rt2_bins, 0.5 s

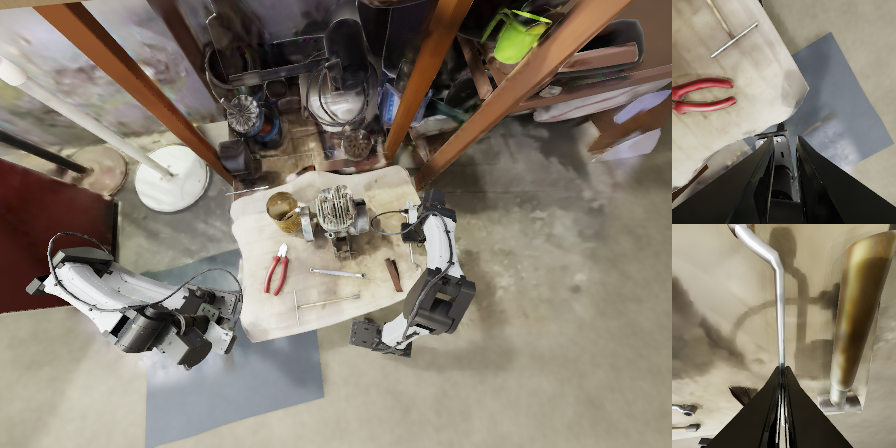R 357 -354 47, -4 -1 -100, 23 -97 0, 6. L -38 175 138, -5 -27 -96, -98 17 0, 25. Camera 136 -127 877, 25 5 -97, 20 -98 0

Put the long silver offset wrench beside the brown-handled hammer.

0 128 127 113 128 128 131 255 128 128 128 128 128 128 190
